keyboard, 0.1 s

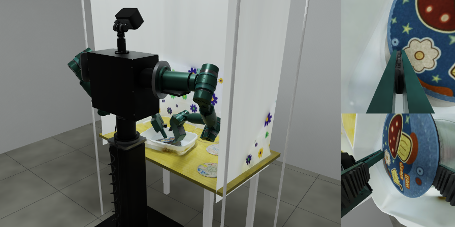R 12 827 1831, -26 75 61, 29 67 -69, 80. L -39 885 1950, 44 90 -3, -8 1 -100, 0. Camera 917, 0 34 94, 100 0 0

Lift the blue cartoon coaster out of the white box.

R> x1 L> a4 r12 l1
